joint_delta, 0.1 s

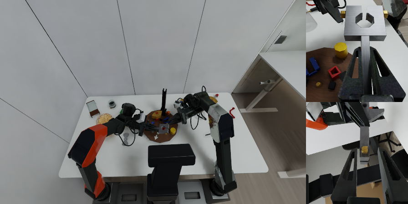R joints 18 124 -112 81 75 5, 286 -70 183, -33 91 -25, -8 -29 -95, 26. L joints -30 106 -64 -4 -67 37, 257 11 164, -20 -96 -22, -98 20 1, 10. Camera -75 21 831, 62 0 -79, -3 -100 -2

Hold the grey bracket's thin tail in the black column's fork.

R503502499500501500501 L500500500500500500490
